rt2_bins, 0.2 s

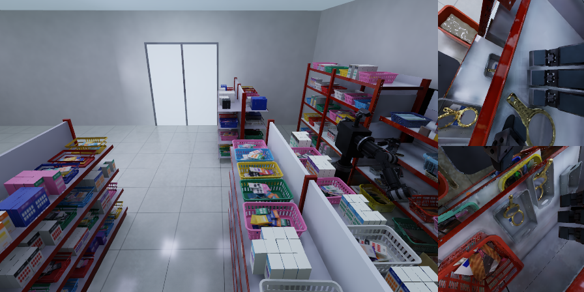R 282 -238 206, 33 -6 -94, -91 -28 -30, 114, tips -111 -41 144, -162 -174 129, -135 -194 129, -108 -213 121. L 479 136 348, 0 1 -100, 43 90 1, 33, tips -111 68 129, -103 106 129, -78 123 128, -56 142 121. Camera -1216 -2143 1437, -9 90 -43, 100 10 0

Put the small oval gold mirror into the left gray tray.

0 128 128 128 128 128 128 1 128 128 128 128 128 128 128 128 128 128 128 128 128 128 123 128 128 128 183 128 128 128 128 128 126 128 128 128 128 128 128
